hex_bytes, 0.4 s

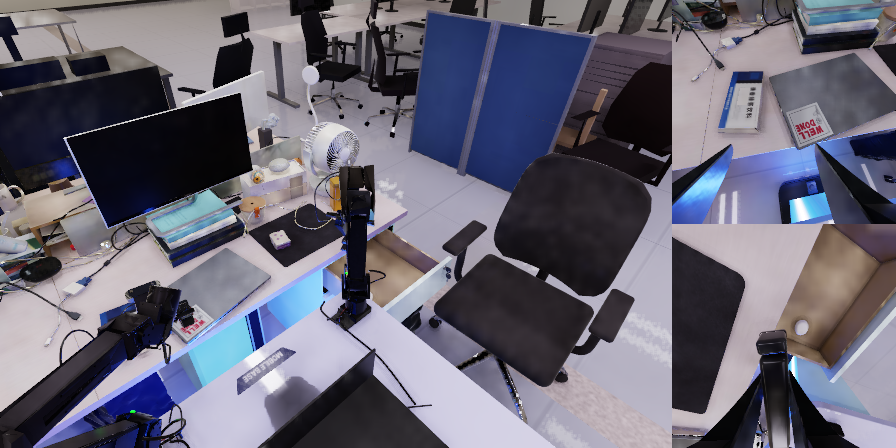R 49 835 993, 4 100 1, 93 -3 -37, 24. L -436 756 567, -41 67 62, 84 1 54, 86. Camera 1124, 0 62 79, 100 0 0

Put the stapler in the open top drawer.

825A0E8FB82D80651CF4D800800800800800800010
